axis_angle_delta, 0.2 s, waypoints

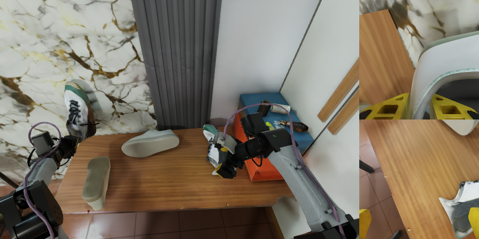R 302 -174 267, 26 55 -79, 89 -45 -3, 94. L 524 474 167, 85 -9 -52, 47 -30 83, 17. Camera -56 4 872, 69 -5 -72, -8 -100 -2

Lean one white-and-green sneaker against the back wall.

right position: 0.1 0.1 -0.2; rotation: 0.00 0.21 0.98 0.3; gripper: 9.4
left position: -0.4 1.9 -5.1; rotation: -0.10 0.68 0.72 8.4; gripper: 0.0
